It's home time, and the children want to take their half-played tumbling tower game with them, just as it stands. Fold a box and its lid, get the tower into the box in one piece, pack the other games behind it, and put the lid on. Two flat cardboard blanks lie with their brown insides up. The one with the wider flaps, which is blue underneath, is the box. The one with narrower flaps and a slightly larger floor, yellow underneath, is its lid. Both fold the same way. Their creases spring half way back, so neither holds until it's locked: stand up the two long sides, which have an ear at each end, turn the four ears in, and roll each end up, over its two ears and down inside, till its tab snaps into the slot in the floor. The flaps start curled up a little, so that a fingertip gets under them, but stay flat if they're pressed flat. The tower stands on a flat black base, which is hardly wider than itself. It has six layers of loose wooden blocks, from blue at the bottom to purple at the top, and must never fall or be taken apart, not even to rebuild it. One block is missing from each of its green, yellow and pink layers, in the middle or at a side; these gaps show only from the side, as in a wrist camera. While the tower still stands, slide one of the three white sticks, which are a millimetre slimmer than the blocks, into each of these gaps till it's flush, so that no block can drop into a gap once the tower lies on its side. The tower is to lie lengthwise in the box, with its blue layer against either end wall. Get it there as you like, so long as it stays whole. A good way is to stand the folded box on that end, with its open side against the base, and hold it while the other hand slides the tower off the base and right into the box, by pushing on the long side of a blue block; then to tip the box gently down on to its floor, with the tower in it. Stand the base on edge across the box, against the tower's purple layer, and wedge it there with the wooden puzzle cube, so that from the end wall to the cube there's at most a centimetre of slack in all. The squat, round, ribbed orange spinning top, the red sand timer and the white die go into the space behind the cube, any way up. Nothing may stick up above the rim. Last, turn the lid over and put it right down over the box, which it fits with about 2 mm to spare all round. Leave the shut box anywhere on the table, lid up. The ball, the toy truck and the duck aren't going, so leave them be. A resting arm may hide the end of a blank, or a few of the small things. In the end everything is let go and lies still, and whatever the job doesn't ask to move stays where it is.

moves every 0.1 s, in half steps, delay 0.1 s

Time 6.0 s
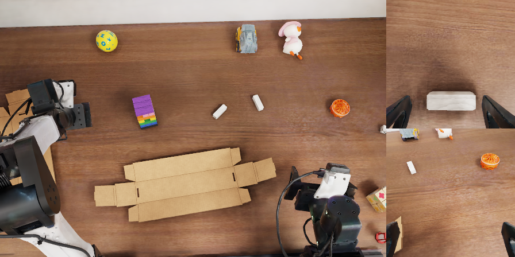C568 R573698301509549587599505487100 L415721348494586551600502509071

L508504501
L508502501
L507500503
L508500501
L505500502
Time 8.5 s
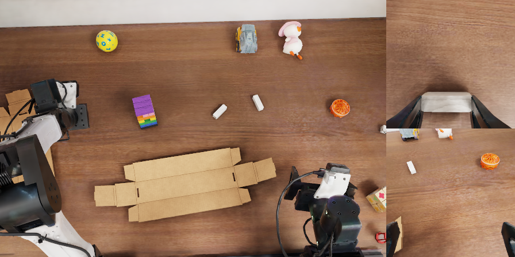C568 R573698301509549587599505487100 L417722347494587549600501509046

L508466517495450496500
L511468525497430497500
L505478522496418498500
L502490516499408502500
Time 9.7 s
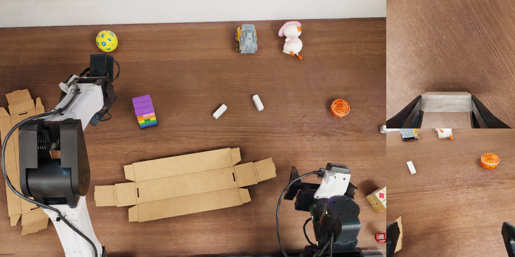C568 R573698301509549587599505487100 L426721351458588522550503587046

L486504502506490505500
L488498501505494504500
L489500500502496505500
L489500500502496505500
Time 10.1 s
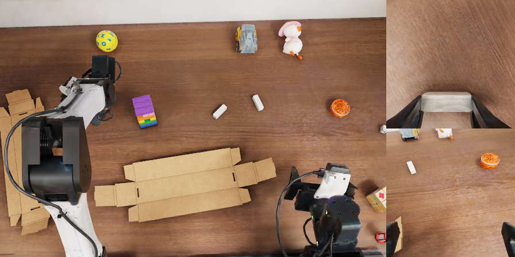C568 R573698301509549587599505487100 L425722351456587522545501589046

L490500498
L492500499
L494502495
L495504496
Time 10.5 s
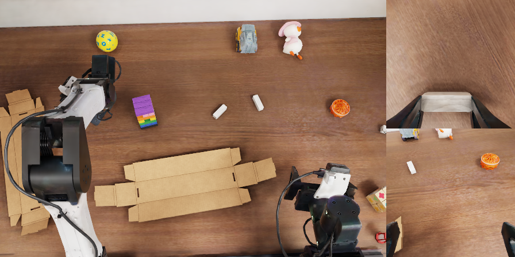C568 R573698301509549587599505487100 L425721352454586522544500590046

L498504495
L500504496
L500504496
hold
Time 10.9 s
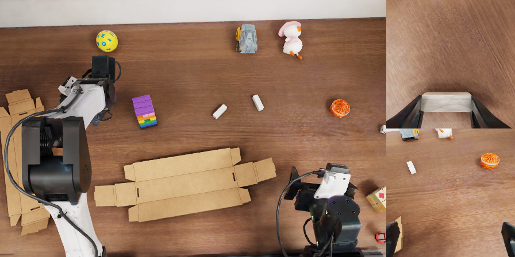C568 R573698301509549587599505487100 L424722352453586522544501590046

L501502498498500499534
L501502498500502500534
L500500500500502500516
hold
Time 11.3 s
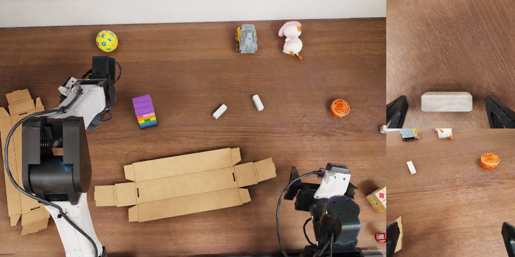C568 R573698301509549587599505487100 L424722351453586522544501590079

hold
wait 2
L502472501500500500495
L502446501500500500495
L493450506499522487494
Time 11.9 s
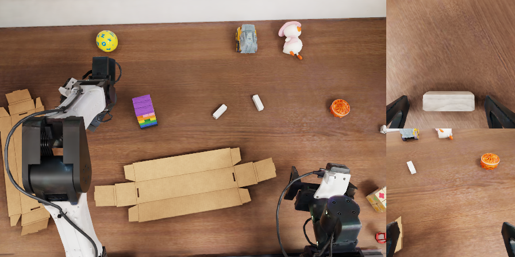C568 R573698301509549587599505487100 L424722350453586520544503590075

L487456518504544476494
L489466519508566468494
L494478508508580466494
L509484504513590471494
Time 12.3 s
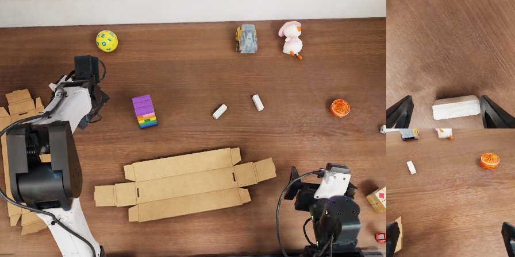C568 R573698301509549587599505487100 L421720350466590527559499581067

L517480505518596473494
L522466505528598482494
L522460505537598486494
L524452500543596493494
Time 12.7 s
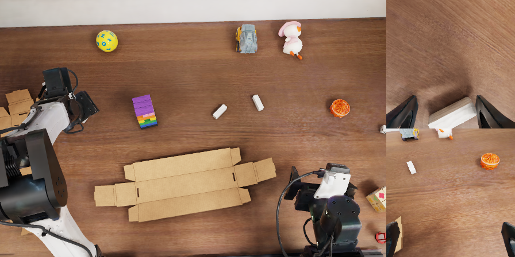C568 R573698301509549587599505487100 L418721350490590543585486550058

L525446498547594499494
L525436493552592506494
L523428493559588511494
L522422490563584515494
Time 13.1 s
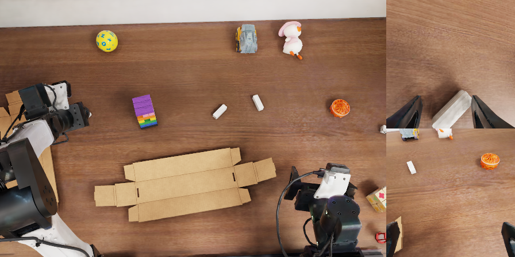C568 R573698301509549587599505487100 L418719347511580559598480509049

L524420486566580518494
L525428483563570521495
L525436483559562520500
L525464489543546512500
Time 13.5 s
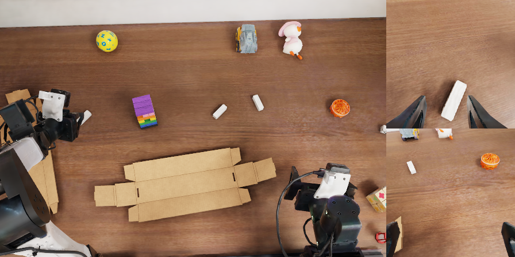C568 R573698301509549587599505487100 L418714344526564572596493473041

L522488495528530506500
L520492500517520501500
L517498497508514497500
L515496496506510496500
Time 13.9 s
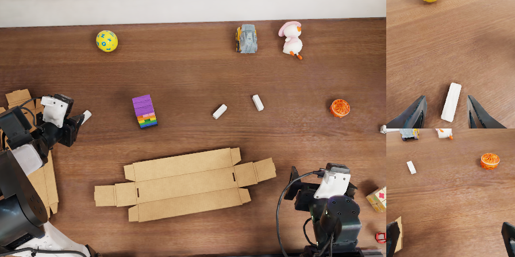C568 R573698301509549587599505487100 L419712344531556576592503460041

L512492497507508494500
L512492497505508494500
L512492499505506494500
L507494499504506495500
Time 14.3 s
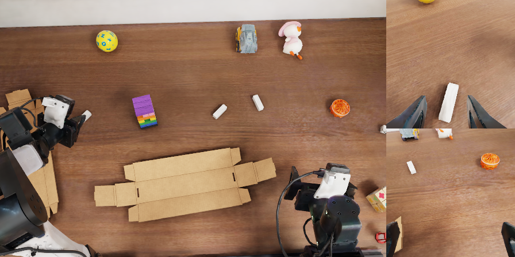C568 R573698301509549587599505487100 L420712344533555576591503458041

L505496498
hold
hold
hold
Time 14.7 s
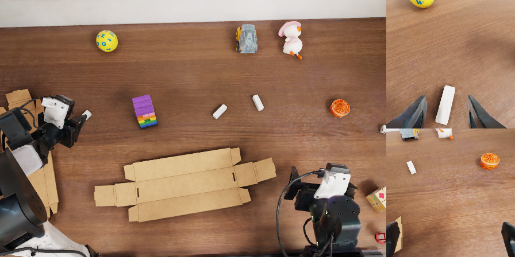C568 R573698301509549587599505487100 L421711343536553577590502456041

hold
hold
L493510497497510501500
L488516492494522504500
L482518496497532507500
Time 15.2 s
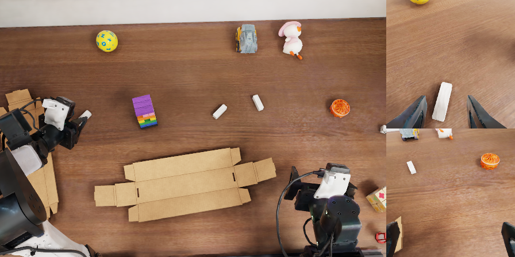C568 R573698301509549587599505487100 L421714341539556573589498454041

L476504509508540512500
L480502515513534515500
L486504518516524514500
L493504516513516510500
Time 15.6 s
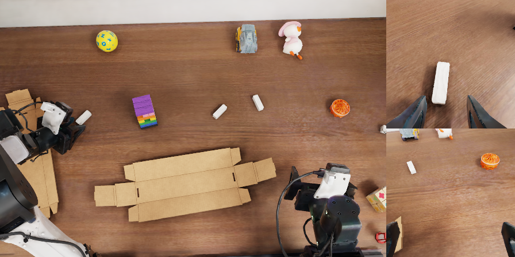C568 R573698301509549587599505487100 L418719339549560564581497442041

L494504515508512506500
L492500514507508503500
L492498514507504503500
L492502512505502502500
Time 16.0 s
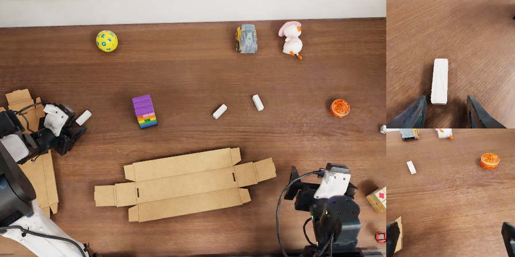C568 R573698301509549587599505487100 L419722339551559563578500437041

L492508512
L493508510
L494508508
L494508508
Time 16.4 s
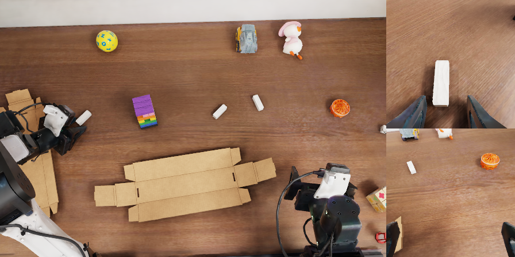C568 R573698301509549587599505487100 L418722340552557564577502436041

L492508508
L492508508
L492508508
L493508506
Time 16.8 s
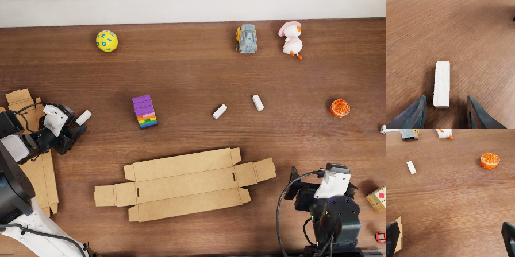C568 R573698301509549587599505487100 L418722341552556564577502436041

L494508504496498505500
L495508502
L496508500
L498506499
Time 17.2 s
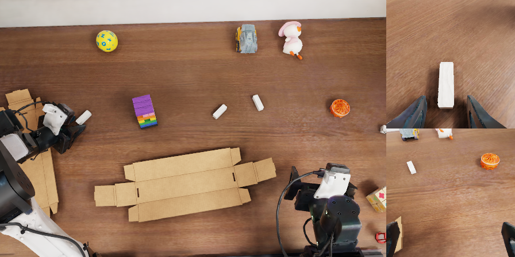C568 R573698301509549587599505487100 L418722341552556564577502436041

L498506499
L496506498
L496506498
L497506497497498501495
L497506497497498501495
L499506497497500501492
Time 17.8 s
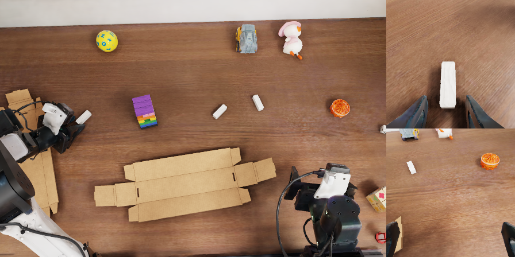C568 R573698301509549587599505487100 L417722342551557564577502436037

L502506496497500501492
L502504496497500501492
L502504495497500501492
L502504495498500499492
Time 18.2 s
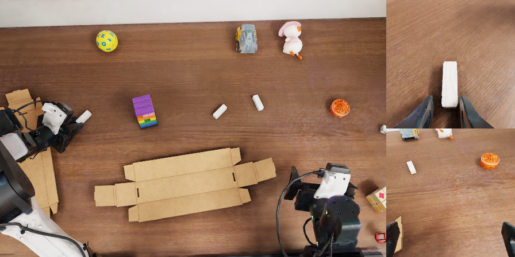C568 R573698301509549587599505487100 L417722342551557564577503437024

L502504495500500500492
L502504495498500499492
L503506493498500499492
L505506494498500499493
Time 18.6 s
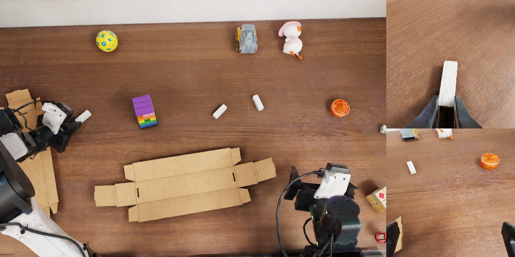C568 R573698301509549587599505487100 L417722342550557564577503437015

L505506494498500499494
L505506494498500499495
L505506494498500499495
L505506494498500499506
L503506493
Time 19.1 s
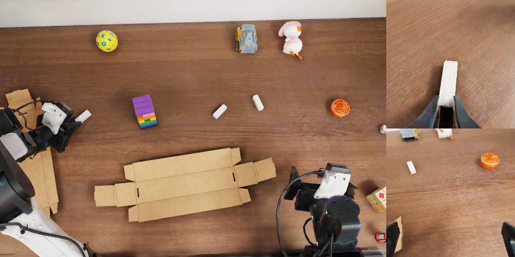C568 R573698301509549587599505487100 L417722342550557565577503437014

L503506493
L505506494
L505506494
L505506494
L505506494
L503506493
L508484492498502499500
L510464491
L527464492497518501500
L545466496500534504500
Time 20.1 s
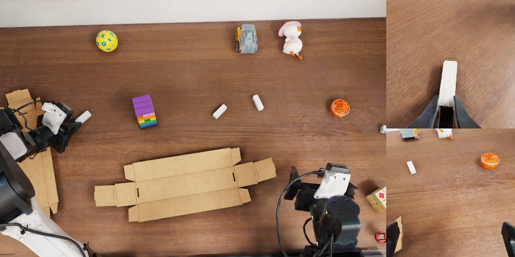C568 R573698301509549587599505487100 L418722340552560561577497437014

L557468504509548509500
L564470509516554507500
L564470509521556503500
L565468507523556497500
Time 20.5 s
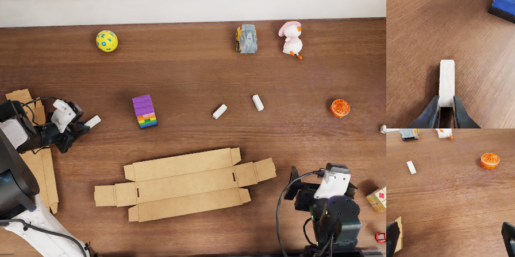C568 R573698301509549587599505487100 L425722337561566545564494423014

L567464506527556494500
L565460507527552492500
L549460513530538491500
L541458520530528491500
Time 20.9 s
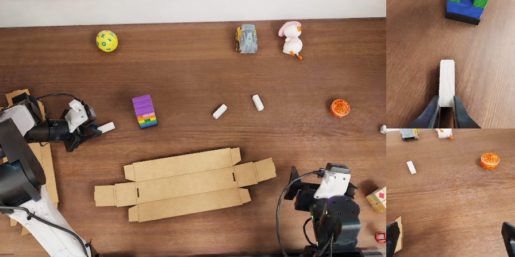C568 R573698301509549587599505487100 L435721334571565525538493408014

L539456520525522489500
L543456521522518486500
L538460523521514487500
L533462524519508487500
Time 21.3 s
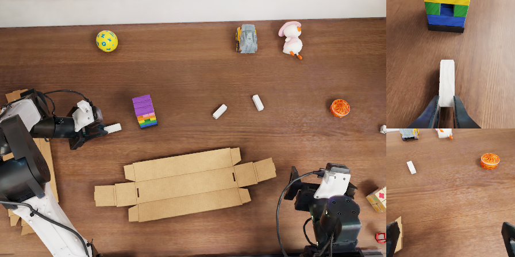C568 R573698301509549587599505487100 L439721334574565520528497404014

L531460525517504486500
L532460525517500486500
L534460528515500485500
L537460525514498484500
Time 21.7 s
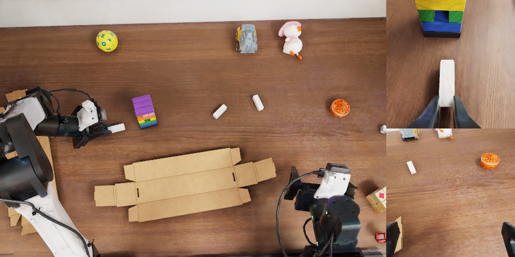C568 R573698301509549587599505487100 L441721335574565518526498403014

L532458521514498484500
L527458518512496483500
L522458514512496483500
L522458514512496483500
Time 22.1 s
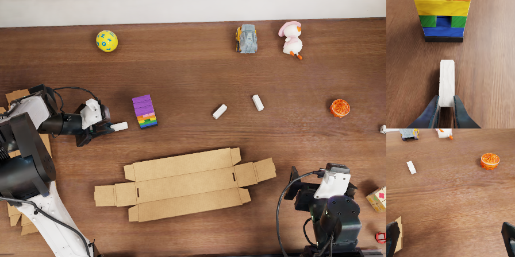C568 R573698301509549587599505487100 L442721336573565519526499403014

L523458512512498483500
L523456512512498483500
L520456513512498483500
L516460514513498486500
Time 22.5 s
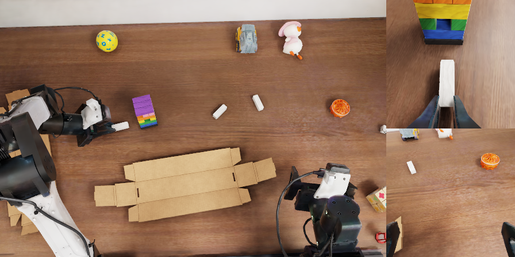C568 R573698301509549587599505487100 L444720336575564519526498403014

L510464511511498490500
L508476508508498492500
L505488504
hold
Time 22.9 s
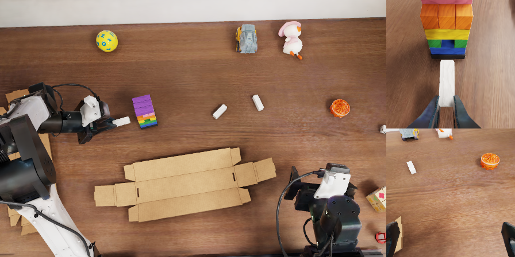C568 R573698301509549587599505487100 L445716337578559523527502404014

hold
hold
hold
L504502500
L508502501499502502500
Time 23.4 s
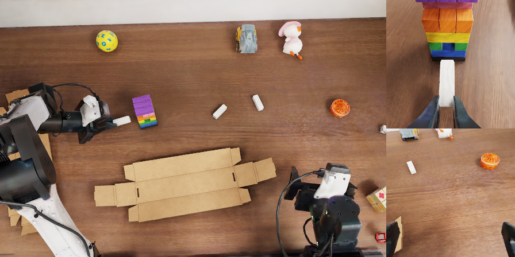C568 R573698301509549587599505487100 L445716338578558523527502404014

L512500503
L511498505497502503500
L506498505
L500498504
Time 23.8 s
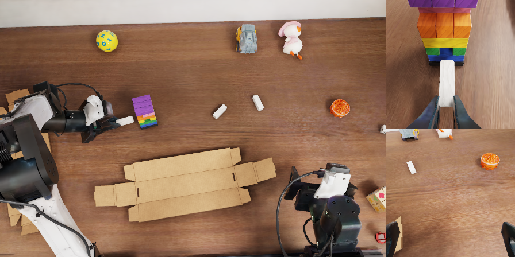C568 R573698301509549587599505487100 L448716338579558522526501403014

L496498505
L494498504
L494498504
L494498504
L494498504
L493498506
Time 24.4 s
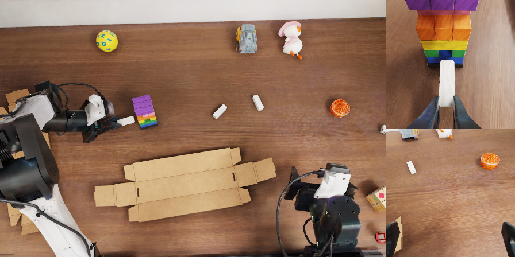C568 R573698301509549587599505487100 L448716338579558521526500403014

L495498506
L495496506
L496498505
L498498504
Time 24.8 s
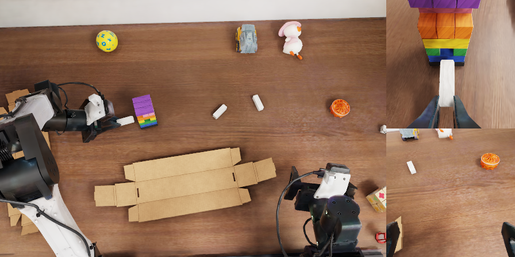C568 R573698301509549587599505487100 L448716338578559521526501403014

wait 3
L502498501
L505498502
L510498502
L514500502
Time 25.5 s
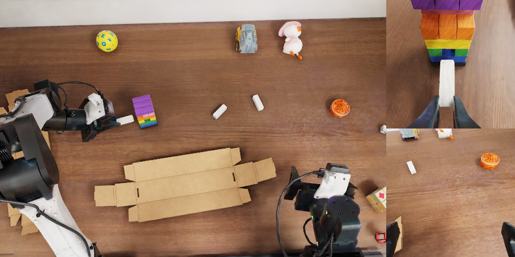C568 R573698301509549587599505487100 L448715338577559522526501404014

L513500501
L510502498
L506504496
L504504495
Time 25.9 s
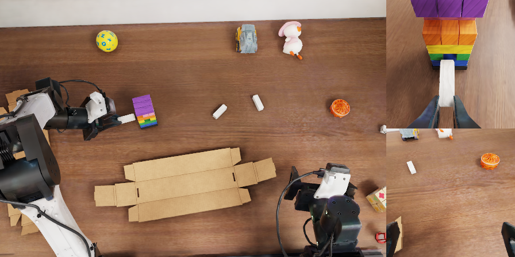C568 R573698301509549587599505487100 L449715339577560522526501404014

L504504495
L504504495
L504504495
L504504495
L502504495
L502504495
L502504495
L502502496
hold
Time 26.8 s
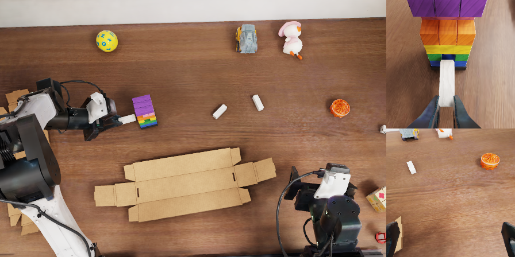C568 R573698301509549587599505487100 L449715339577560521526501403014

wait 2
L504500500
L508500501
L510500502
L510498502
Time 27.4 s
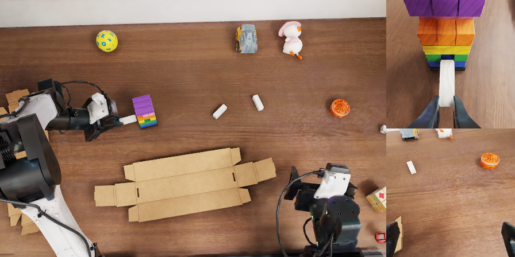C568 R573698301509549587599505487100 L450716339577560521526501403014

L509496504
L507496503
L505496502
L504496502
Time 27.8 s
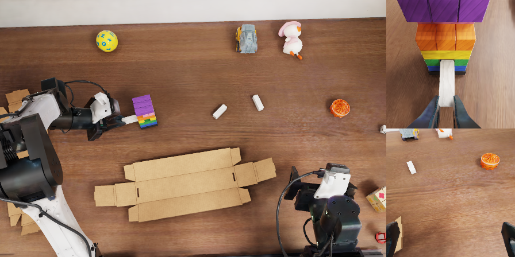C568 R573698301509549587599505487100 L451716339577560521526501403014

L501496503
L501496503
L499496502
L499496502
L501496503
L501496503
L499496502
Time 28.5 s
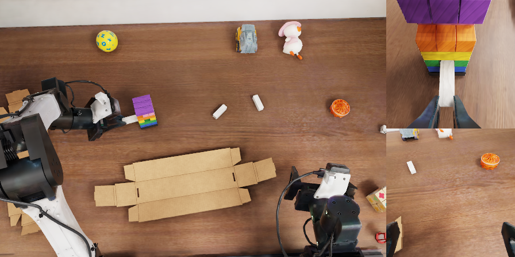C568 R573698301509549587599505487100 L452716339577560521526500403014

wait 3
L499500502
L501502503
L504502502
L507502503
L512502503
L513502501
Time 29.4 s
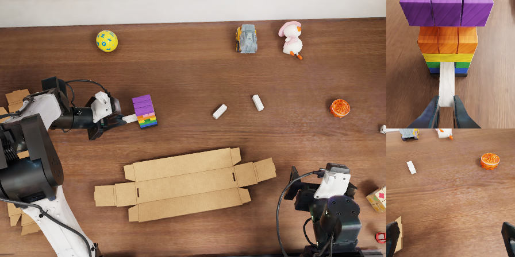C568 R573698301509549587599505487100 L452716340577559522526501403014

L513502499
L513502499
L510504498
L506504496
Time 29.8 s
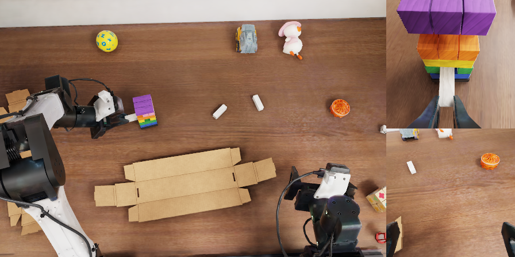C568 R573698301509549587599505487100 L454716341577559522526502403014

L504504495
L504504495
L504504495
L504504495
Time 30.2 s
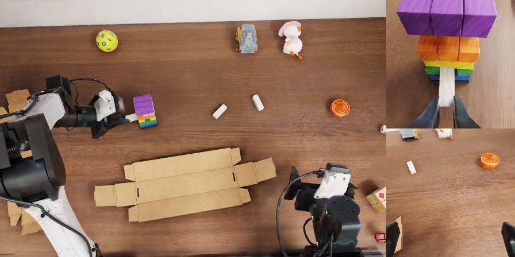C568 R573698301509549587599505487100 L454716341577559522526501403014

L502502496
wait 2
L501502498
L503504499
L506504501
